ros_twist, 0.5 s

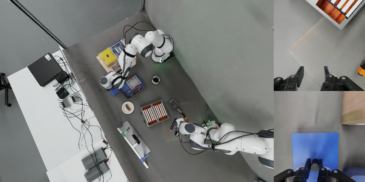R 669 -437 50, -4 2 -100, -99 -16 4, 17. L 303 284 190, 5 14 -99, -85 -51 -12, 42. Camera 563 -58 1479, -8 -15 -99, -86 50 0

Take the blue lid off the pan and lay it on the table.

right_twist: {linear: {x: 0.001, y: -0.001, z: -0.028}, angular: {x: -0.01, y: 0.00, z: -0.01}}
right_gripper: {position: 0.000}
left_twist: {linear: {x: -0.113, y: -0.001, z: -0.023}, angular: {x: 0.23, y: 0.18, z: -0.35}}
left_gripper: {position: 0.042}
